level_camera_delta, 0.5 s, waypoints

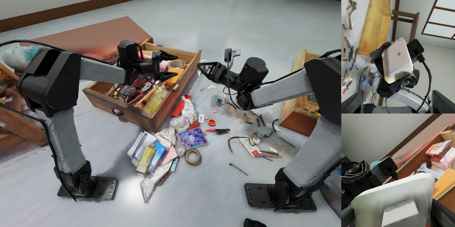R 115 338 497, -80 -8 60, 41 66 63, 66. L 1 333 507, 100 5 5, 4 -98 18, 67. Camera 555, -4 79 61, 100 5 0

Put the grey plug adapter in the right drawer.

R654496478486551475459 L511503486514506497487
